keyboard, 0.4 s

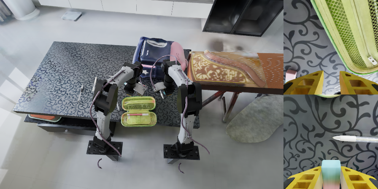R 163 849 531, 2 100 -6, -30 7 95, 19. L -78 858 538, -9 100 1, -38 -2 -92, 17. Camera 936, 0 86 52, 100 1 0

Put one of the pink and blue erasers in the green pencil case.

R> a29 r2 s35 e3 x19 L> a9 f1 w26 e5 j1 x1
